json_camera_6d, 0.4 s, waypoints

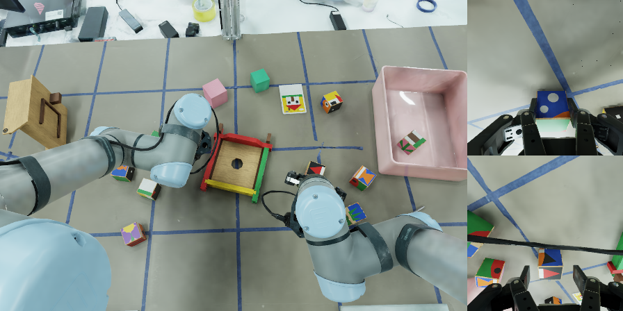R 209 69 758, 23 -7 97, -92 -34 19, 65. L -212 -37 875, -42 18 89, -40 84 -36, 45. Camera 801, -4 -41 -91
{"right": {"position": [0.209, 0.069, 0.758], "rotation": [-0.315, 0.939, 0.142, -0.921, -0.338, 0.192], "gripper": 0.065}, "left": {"position": [-0.212, -0.037, 0.875], "rotation": [0.815, 0.504, 0.285, -0.396, 0.844, -0.362], "gripper": 0.045}}

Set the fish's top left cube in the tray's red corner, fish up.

{"right": {"position": [0.209, 0.070, 0.758], "rotation": [-0.315, 0.939, 0.142, -0.921, -0.338, 0.192], "gripper": 0.065}, "left": {"position": [-0.208, -0.058, 0.829], "rotation": [0.816, 0.503, 0.286, -0.395, 0.845, -0.359], "gripper": 0.005}}
